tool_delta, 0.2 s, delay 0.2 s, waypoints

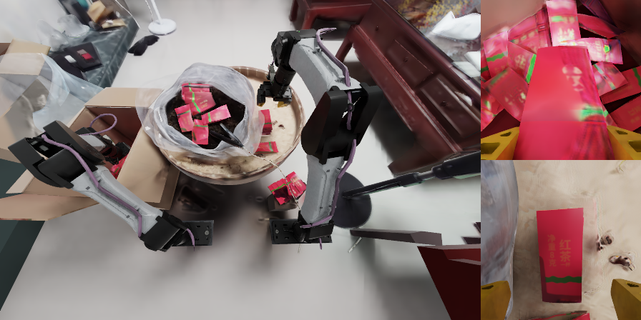R 131 436 451, -8 98 18, 100 8 4, 70. L -611 666 325, -36 88 31, 64 -1 77, 53. Camera 990, 1 91 41, 100 -1 0

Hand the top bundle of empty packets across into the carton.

R499501501500500500501 L488498515501498500495
